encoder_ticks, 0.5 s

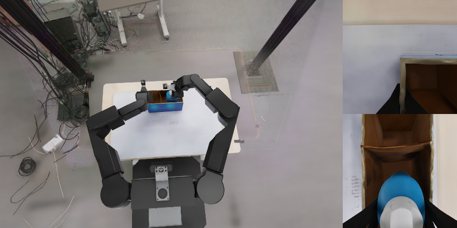R joints -92 23 102 -56 -85 56 48, 553 -76 182, 1 44 -90, 100 -1 1, 51. L joints 79 -22 -86 87 82 65 -67, 557 100 141, 35 0 -94, 1 -100 0, 3. Camera 79 -43 1213, 31 -2 -95, -6 -100 0
996,2313,3212,1407,1085,2688,2597,51,2944,1798,1065,3036,2983,2789,1287,3

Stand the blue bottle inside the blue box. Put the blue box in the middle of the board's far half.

1023,2315,3209,1403,1124,2680,2570,10,2944,1798,1065,3036,2983,2789,1287,0
